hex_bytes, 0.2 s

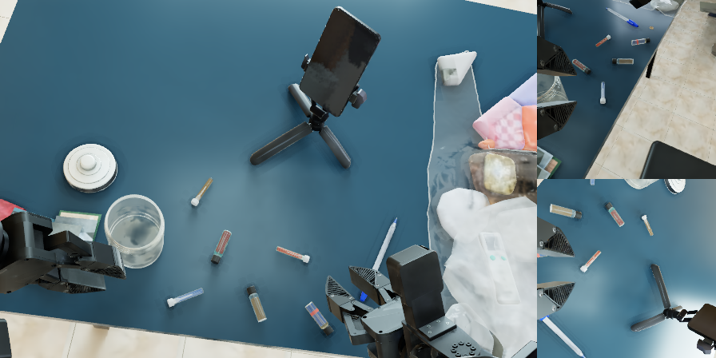R 227 752 185, -25 76 59, 91 -2 41, 29. L -88 724 178, 61 79 6, -74 60 -29, 30. Camera 868, 14 90 40, 99 -16 0

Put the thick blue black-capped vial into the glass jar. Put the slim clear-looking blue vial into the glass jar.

7827C082E86F79076BB838CB75B9666928C1C63B82
